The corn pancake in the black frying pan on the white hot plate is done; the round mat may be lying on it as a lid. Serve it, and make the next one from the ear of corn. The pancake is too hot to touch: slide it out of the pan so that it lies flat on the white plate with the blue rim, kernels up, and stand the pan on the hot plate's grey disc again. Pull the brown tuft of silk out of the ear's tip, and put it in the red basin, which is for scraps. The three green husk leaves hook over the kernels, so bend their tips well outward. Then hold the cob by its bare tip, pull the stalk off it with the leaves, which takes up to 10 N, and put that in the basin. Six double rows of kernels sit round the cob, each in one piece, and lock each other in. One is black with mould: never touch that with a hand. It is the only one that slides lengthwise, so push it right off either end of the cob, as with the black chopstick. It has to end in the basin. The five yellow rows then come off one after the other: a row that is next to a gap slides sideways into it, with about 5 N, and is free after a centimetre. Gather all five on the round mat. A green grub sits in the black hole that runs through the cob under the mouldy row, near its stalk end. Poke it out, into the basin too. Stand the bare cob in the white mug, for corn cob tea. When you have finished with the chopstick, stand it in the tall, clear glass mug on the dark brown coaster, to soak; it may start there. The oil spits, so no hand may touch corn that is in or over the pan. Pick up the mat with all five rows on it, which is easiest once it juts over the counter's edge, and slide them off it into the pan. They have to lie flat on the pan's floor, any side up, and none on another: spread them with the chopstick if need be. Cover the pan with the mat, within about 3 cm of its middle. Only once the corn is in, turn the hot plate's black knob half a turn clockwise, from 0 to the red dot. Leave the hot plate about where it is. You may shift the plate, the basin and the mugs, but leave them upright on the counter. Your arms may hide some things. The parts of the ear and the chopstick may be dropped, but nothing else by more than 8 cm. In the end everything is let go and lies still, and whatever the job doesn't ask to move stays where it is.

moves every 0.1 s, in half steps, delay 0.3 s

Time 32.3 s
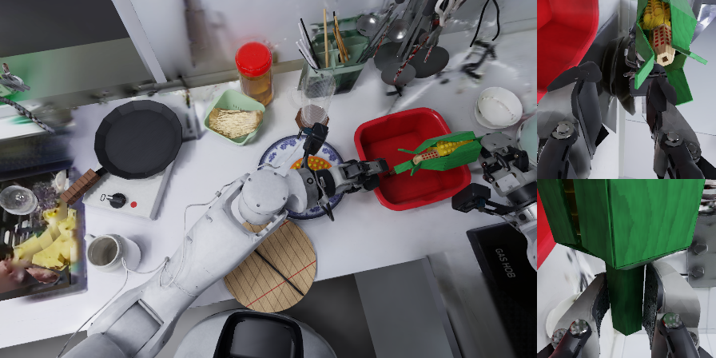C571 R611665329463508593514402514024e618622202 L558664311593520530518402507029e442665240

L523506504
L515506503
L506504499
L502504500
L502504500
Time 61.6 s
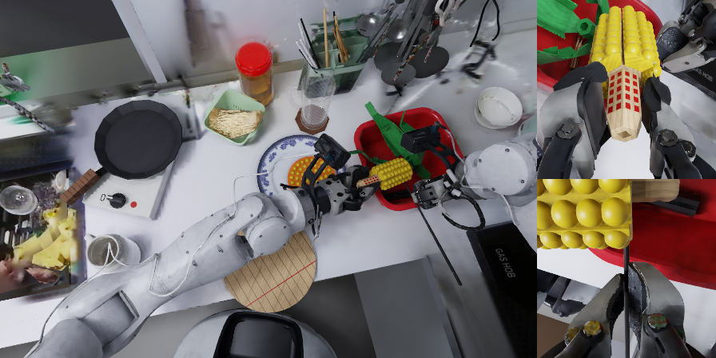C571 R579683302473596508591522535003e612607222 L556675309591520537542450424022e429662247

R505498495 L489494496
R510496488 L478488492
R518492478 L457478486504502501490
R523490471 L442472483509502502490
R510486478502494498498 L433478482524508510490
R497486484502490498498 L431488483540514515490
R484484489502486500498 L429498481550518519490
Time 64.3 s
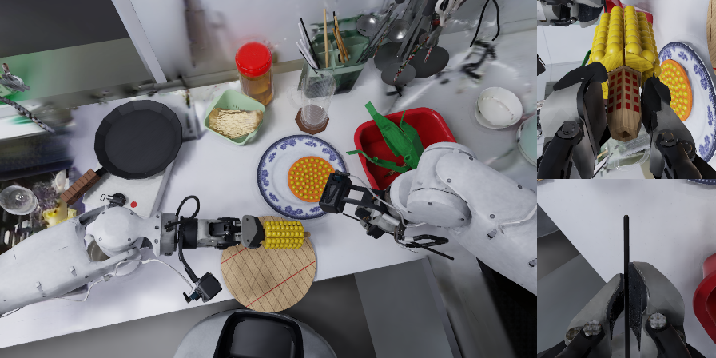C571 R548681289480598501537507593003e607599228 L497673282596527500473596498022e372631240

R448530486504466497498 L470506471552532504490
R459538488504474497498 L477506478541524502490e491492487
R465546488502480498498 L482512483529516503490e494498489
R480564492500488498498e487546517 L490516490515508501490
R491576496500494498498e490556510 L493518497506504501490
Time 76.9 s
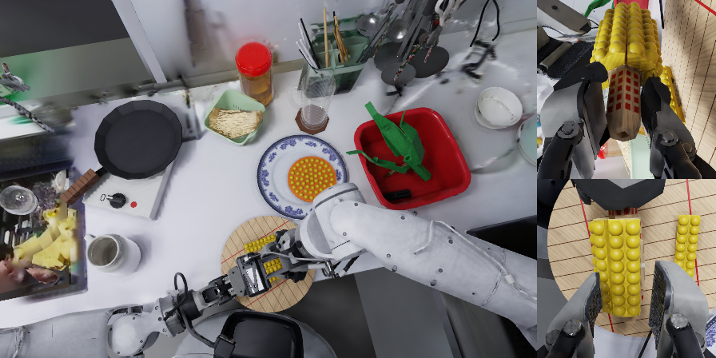C571 R503688269457589483466501594034e597613240 L492693265592504540496600499022e373642229

hold
hold
hold
R499502496500498500467
R499502496500498500467
R499502496500500500480
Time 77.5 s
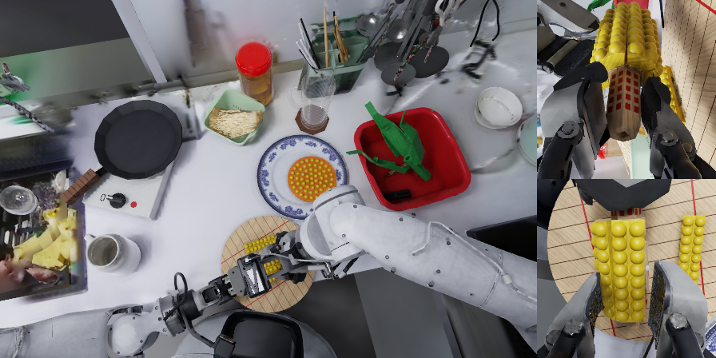C571 R503690268456588483466501594033e597614240 L492693265591504540496600499022e373642229

R499502496500500500481
R496502501498500500481
R495502507498500500481
R494502509
R492500512e488486512
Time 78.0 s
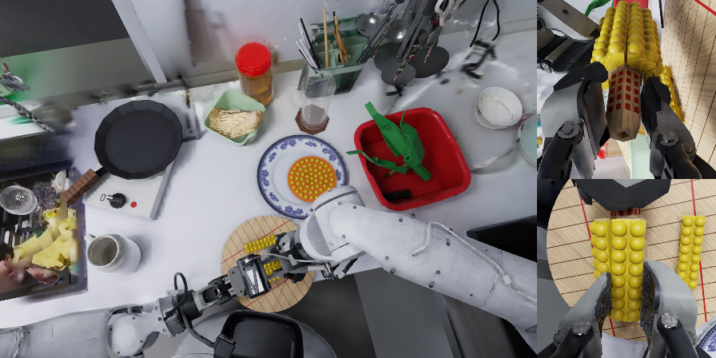C571 R503690268456588483466501594020e596614240 L492694265591504540496600499022e373642229

R493500516e486484513 L503498495
R493498518 L505496495
R488500525 L505496493
R486504533 L505496493
R488508531502500502490 L505496493
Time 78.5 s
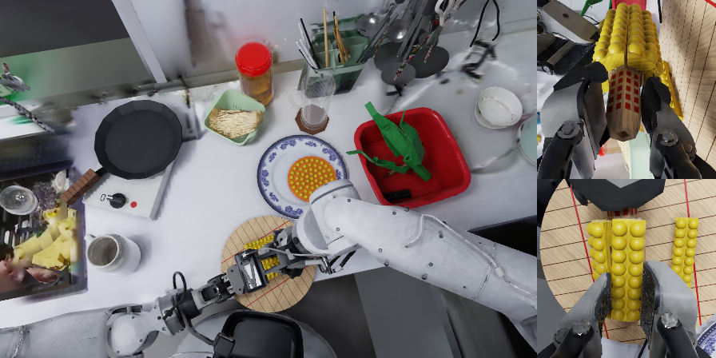C571 R502690270457588482465502594020e594613242 L492694266591505541496600499022e373641229

R490514524 L507496493
R496510509e489494508 L505496495
R500506502e493490505 L504496497
L502496500
hold
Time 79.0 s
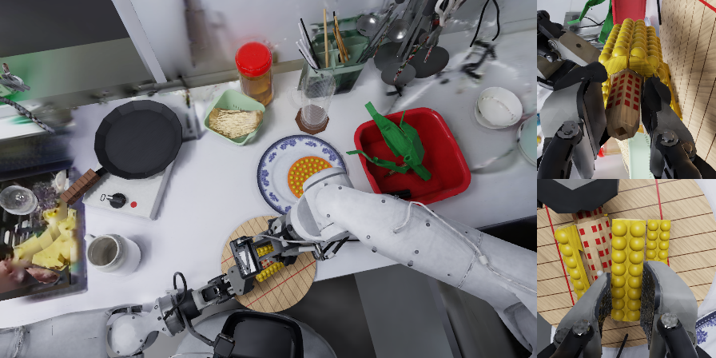C571 R499692276456588483465501594020e590613245 L492694265591505541496600499022e373642229

hold
R500500500500498498521
R500500500500498498521
R500500500500500500517
hold
hold
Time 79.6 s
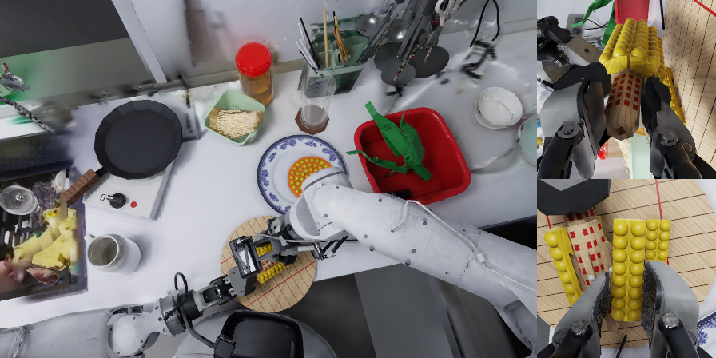C571 R499692277456588483465501594029e590612246 L493693264592504540496600499022e374642229

hold
hold
R501490494 L500500500489498496490
R502480491 L502500498480498492490
R508470488 L506498487464500484490
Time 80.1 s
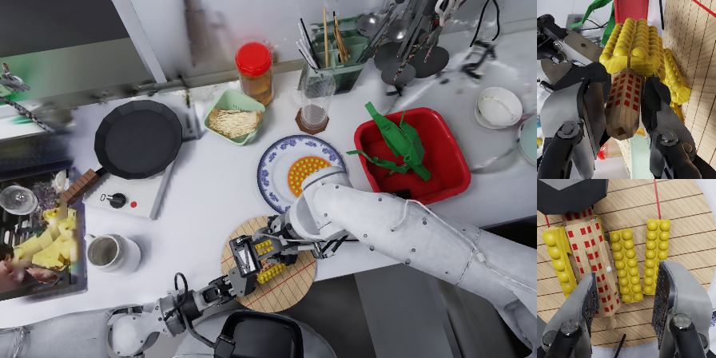C571 R499692277456588483465501594039e590612246 L493693264592504540496600499022e374642229

R511464486 L506502480449498479490
R514474477 L508500478444498476490
R517486474 L508500478442498475490
R519496470e521482482 L508502476442498475490
R500500500 L500500500500500500490
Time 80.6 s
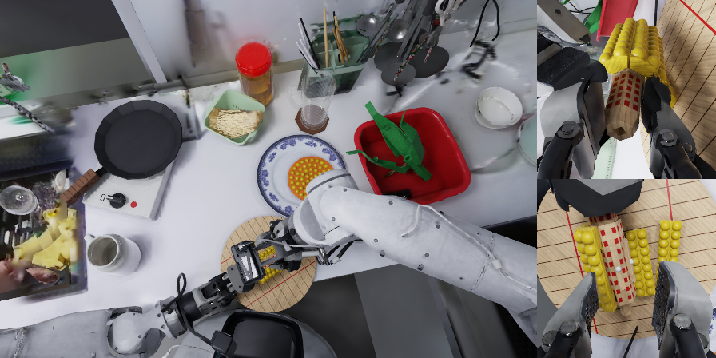C571 R501687273456588482465501594039e592609244 L493694265590505543510594468022e374642229

R500500500 L500500500500500500490
L497506505485498495490
R504498497 L501502494493502497490
R501498504 L500502492
R501498504 L501502494
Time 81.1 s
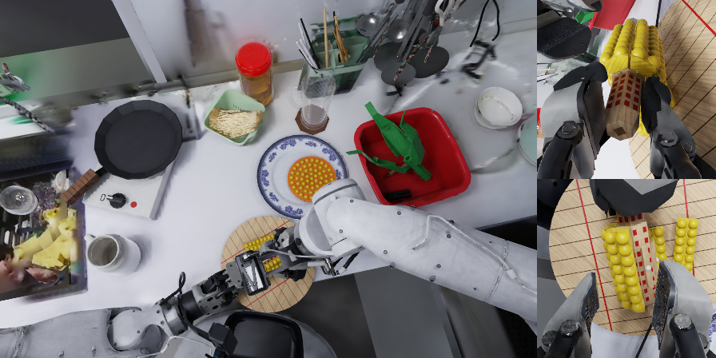C571 R502686269456588482465502594039e595606242 L493693266589505544516589458022e374641229

R502486500499502504500 L501496494496504499490
R503474495497502507500 L501488494491506498490
R506470491498504509500 L502480489485508495490
R506472489498504511500 L502478487480508492490
R508486488498504511500 L506486480464506484490
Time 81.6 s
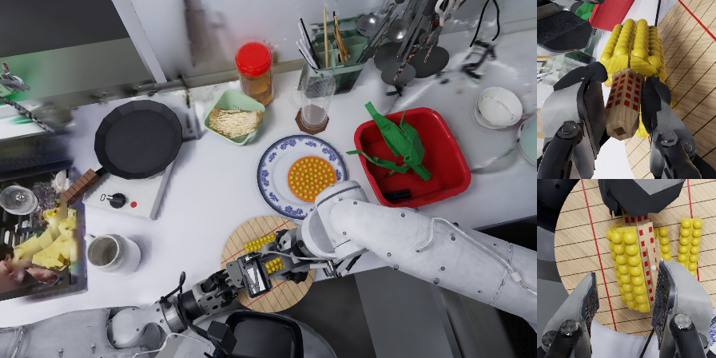C571 R503685268455587481465502594039e597606241 L493692266590505543517588455022e373641230

R506498489498504511500 L509494474451506479490
R506510487496504511500 L510496469453504479490
R506512487496504511500 L509498472456504482490
R504508491497504507500e510498490 L508498476469504486490
R503504495e504490497 L507496484482502489490e499508486
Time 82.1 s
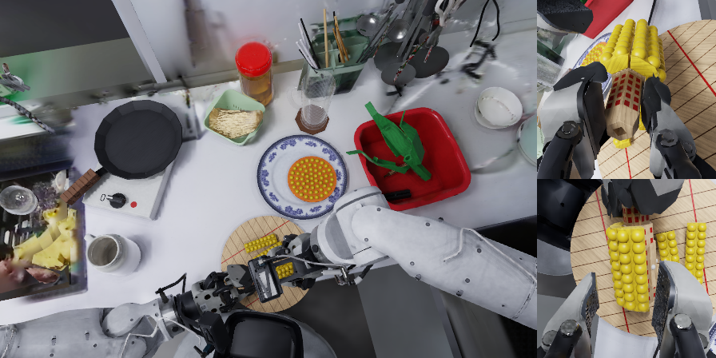C571 R504682265447583481468501595039e602607235 L494689263592506538524567430022e372638230

L504500489491502496490
L501500494
L501500494
L501500494
L501500494
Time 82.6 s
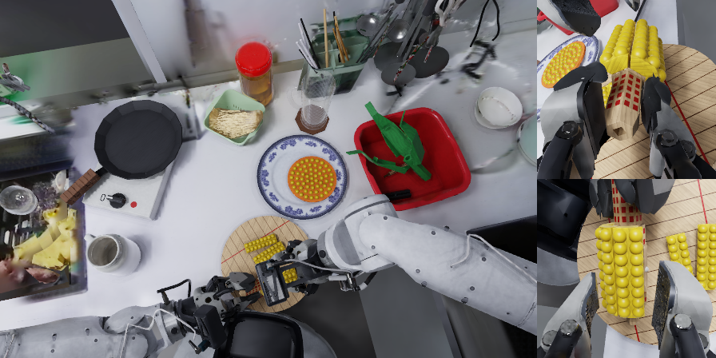C571 R505684263443580481470502595039e604608233 L495689260593506536529549418022e372639228

L501500494
L501500494
L501500496
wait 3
R498508498500500502494
R495514497500500502494
R495516495
R497514496
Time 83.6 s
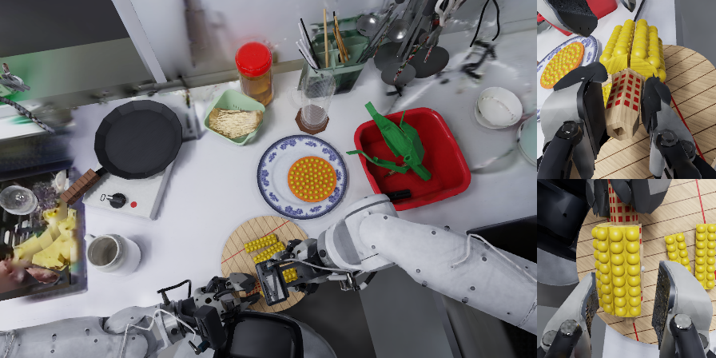C571 R505684263443580481470501595038e604608233 L495689259593506535528549418022e372639228

R497510496
R500506498
hold
hold
hold
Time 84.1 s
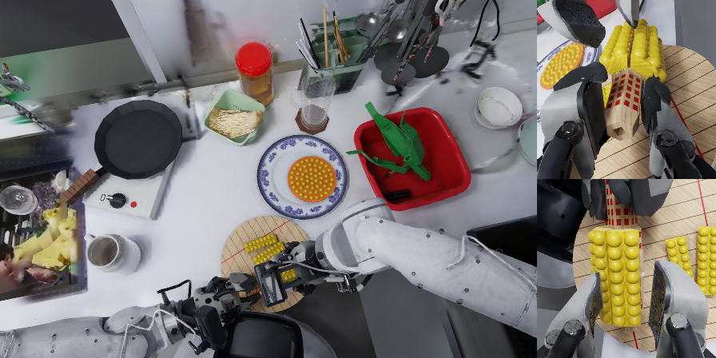C571 R504686263442580481470501595034e604610233 L495689259593505535528549418022e372639228

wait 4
R500502498498500500466
R499502496498500500466
R500502498500500500479
R500500498500500500481
R499500504500500500481
R496500509500502500481
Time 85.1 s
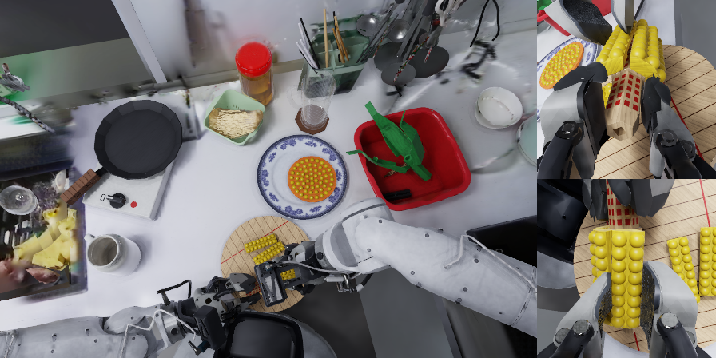C571 R504687263442580481470501595020e603610234 L495689259593506535528549417022e372639228

R494500513
R495500515
R493498518e488486512
R493498518e489482514
R492500522
R489500529502500498490
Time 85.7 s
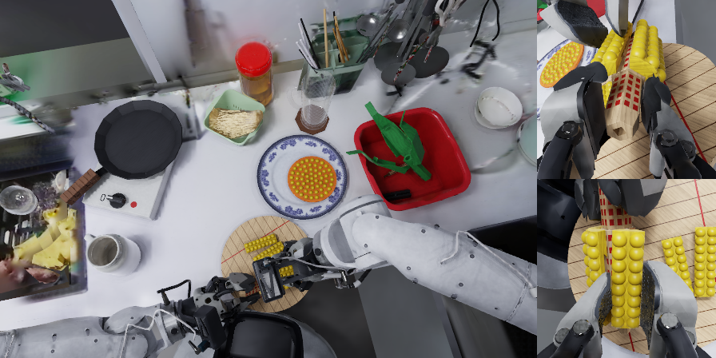C571 R504687264443580481470502595020e602610235 L495690259593506535528549418022e372639228

R491512518506494487490
R491520508510490478490
R490518502508492480490
R492512502505494485490
R498506500503498493490e484482511
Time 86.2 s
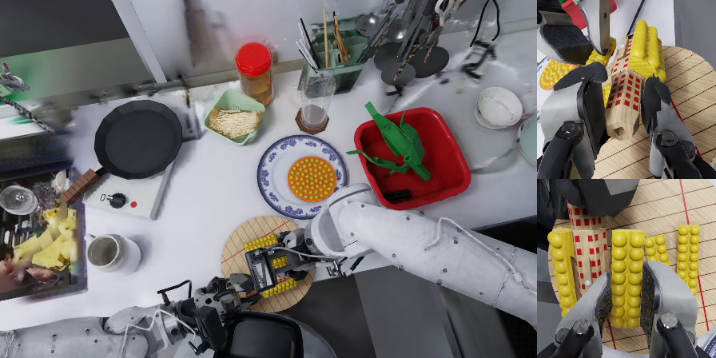C571 R502689269448583481468501595020e597607240 L495689259594505535528549417022e372639228

Re494486503
hold
hold
hold
R500500498500500500514 L502502491
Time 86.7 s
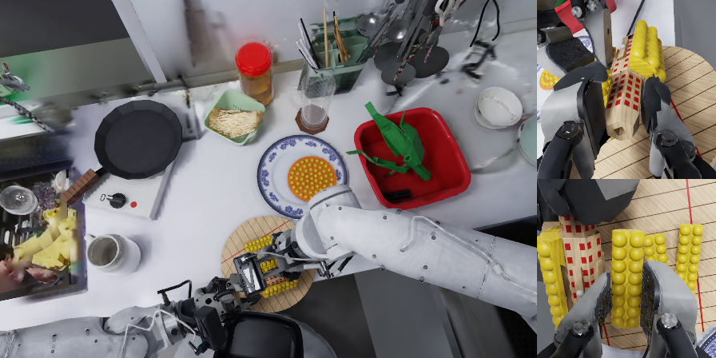C571 R501692269456588483465501594020e592604244 L495689259594505535528549417022e372639228

R500500500500500500514 L505500485
R500490498500500500512 L505500485489500498490
R501480496 L504498491480498494490
R506470491500502500500 L505496493467498488490
R510464490500504502500 L505496493455496486490
R517474480500510508500 L505500493444494482490
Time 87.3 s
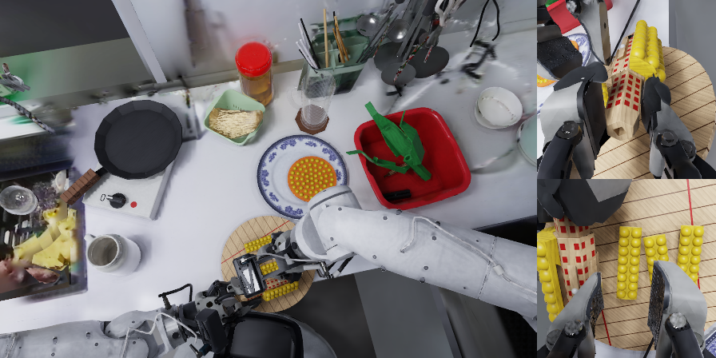C571 R501691268456588483465501594032e593603243 L496690257593507536529545415022e372640227

R523486473498516511500 L504504491437494480490
R526496464494518511500 L505506493435494480490
R523500463494518513500 L507502493435494480490e498508478
R520504468496518513500 L507498493446496482490e498508478
R514508469496516511500 L505500495454496484490
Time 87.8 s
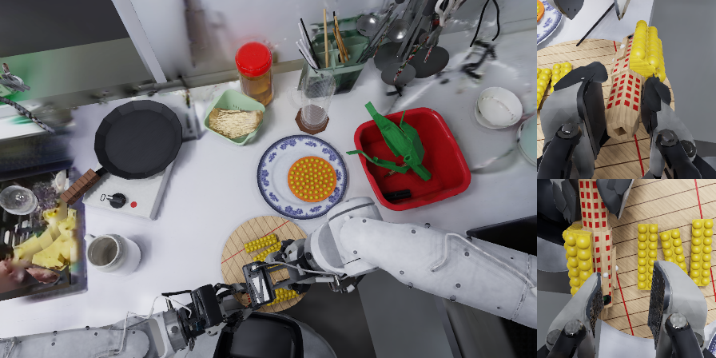C571 R504685263450585485473501596032e600601237 L496692256593511536537495407022e372640226

R508506478497510507500 L504498497469496490490
R506504487498506502500 L502498498482498493490
R503502495 L502496498491500498490
hold
hold
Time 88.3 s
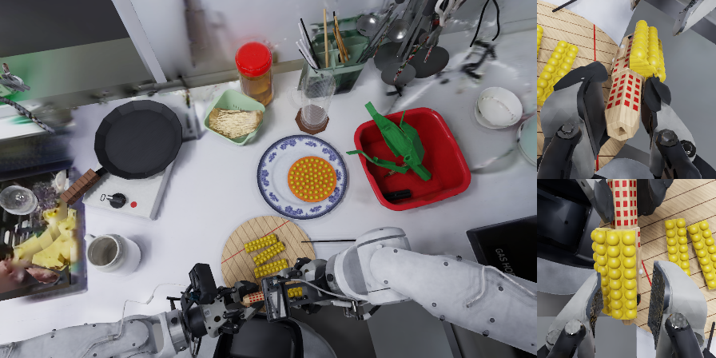C571 R508686256441580489484501599032e609605227 L497693254593514535537454419022e371641223

hold
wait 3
R500506498498500502500
R499514496
R499516496
R498514498
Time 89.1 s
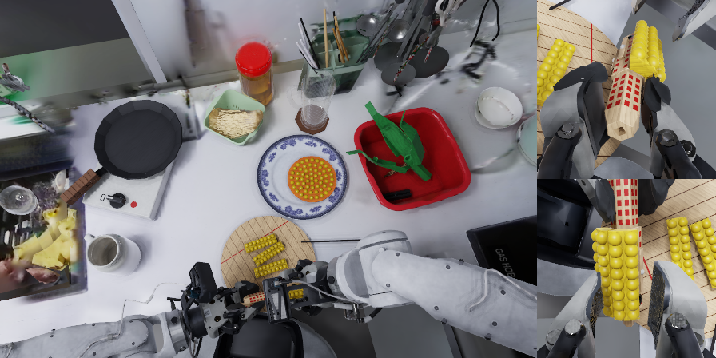C571 R508686256441580490485501599032e609605226 L497692254593515534537452420022e371641223

R498508500
hold
hold
hold
R498500500500502500468
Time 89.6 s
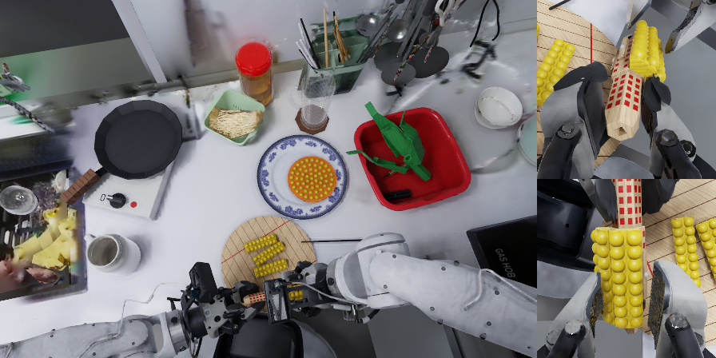C571 R508689255440580489485502599032e609607226 L497692254593515534537452420022e371641223

R498502498500502500467
R497500496500500500480
R499500496500498500481
R498500502500498500481
R498500509498500500481
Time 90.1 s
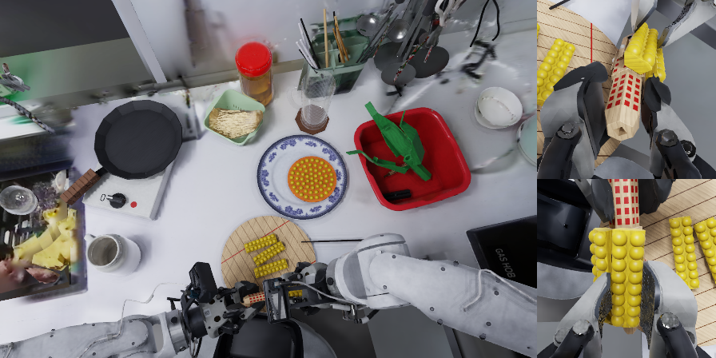C571 R508689255440580490486502599020e609607226 L497692254593515534537452420022e371641223

R496500513
R495498517
R496498521
R497498525 L503498495
R494498530504498499490 L505498493
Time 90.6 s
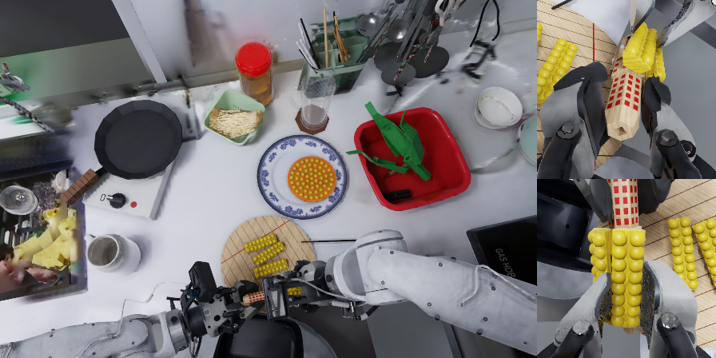C571 R507690256440580489486503599020e608607228 L497693255593515535538453420022e371641223

R490498534505494495490 L504498491
R485502529508480486490 L504498491
R482506524510468478490 L506496491
R483504518511474482490 L506494491
R484500513508484488490 L508492488
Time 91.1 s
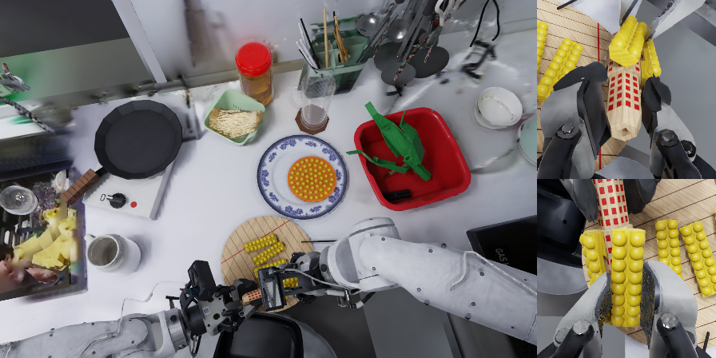C571 R506690260444582486480503598020e604606232 L497693255592516535538453421022e371641223

R489496508503492495490 L510488488499504496490
R491494508 L511488486499504494490
R493494505 L511486486499504494490
R493494505 L511488486499504494490
R493494505 L511488486499504496490
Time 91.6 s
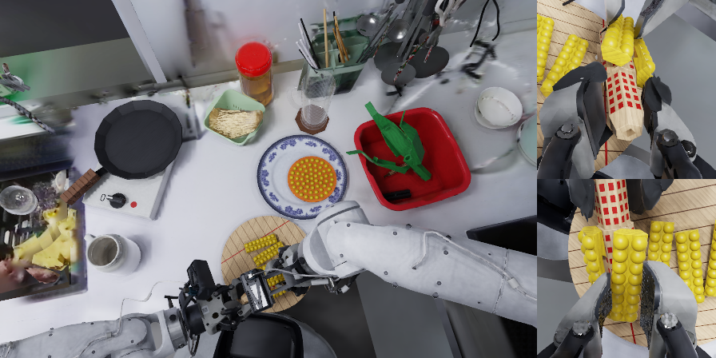C571 R504692262457588482465502594020e596603241 L496694256592517536539453421022e371641223

R493494505 L511486486
R493494505 L511486486
R493494505 L511488486499504496490
R493494505 L512488488499504494490
R493494505 L512488488499504494490
R493494505 L512488488
R493494507 L514486487
R493494507 L514488487
R493494507502502502514 L516488479
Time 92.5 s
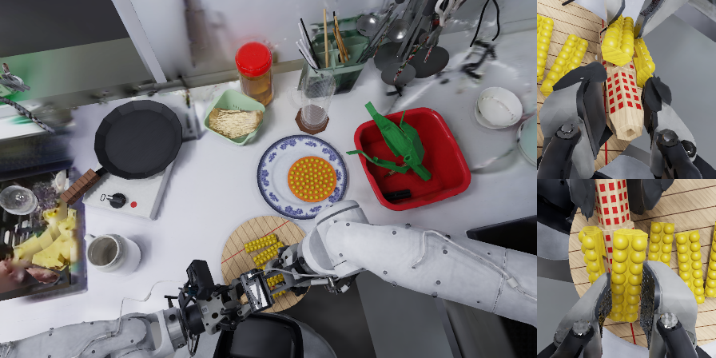C571 R504692262457588481465502593020e596603241 L496694256592516536539453421023e371641223

R493494505502502502514 L519486470
R494486503502502502512 L519486470490502492490
R499478496 L506498489482496493490
R505468493501500504500 L502498491468494490490
R508464488499502506500 L504496491454494484490
R516474477496506511500 L504500489445494480490
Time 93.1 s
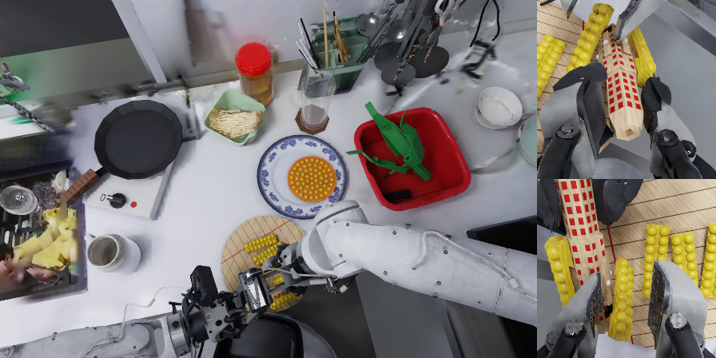C571 R503691262457588483465501594032e596602241 L498692252593514534536448423022e372642222

R521486471497508515500 L504502487439492477490
R524496467495508515500 L506504487435490478490e503510475
R521500463493508518500 L504506487435490478490e503510473
R516504466495508515500 L504502489445492480490
R512508469494508513500 L504502489456494484490
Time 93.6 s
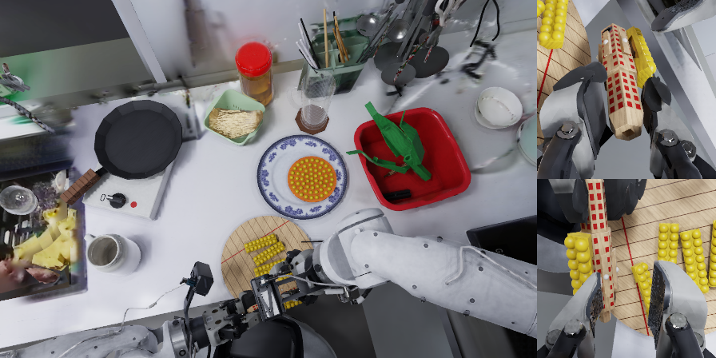C571 R507685258448584483469500595033e604602233 L500691249593514534528413459022e372642220

R506504476496506509500 L503502493471496489490
R505504485497504507500 L501504494480498494490
R503500493 L500504498491500498490
R501500496 L500504498
L500504500
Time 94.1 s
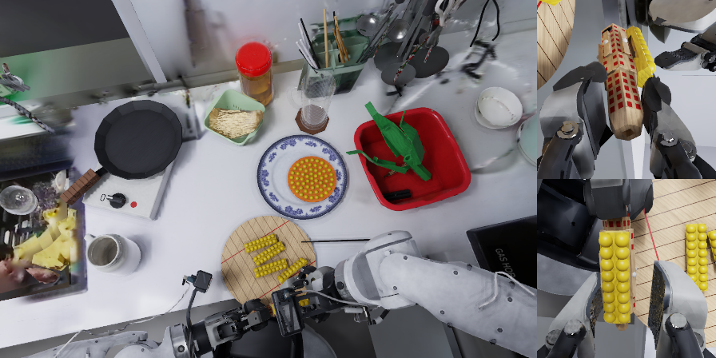C571 R510686251438577484475500597033e611606223 L500691247593513534515401498022e372644217

L500504500
L500506500
L500506500
L500504500
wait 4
R501506496501500496500
R500512490503502493500
R497514493
R495512495
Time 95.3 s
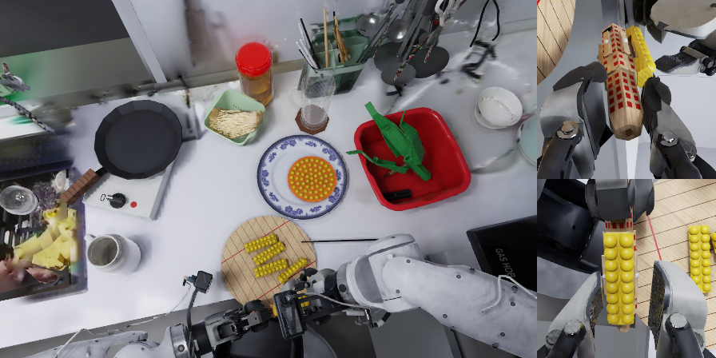C571 R510686251438577484476500597033e612607222 L501691246593514533514401501022e372644216

R498508498
R500504500
hold
hold
R500502502502500500467
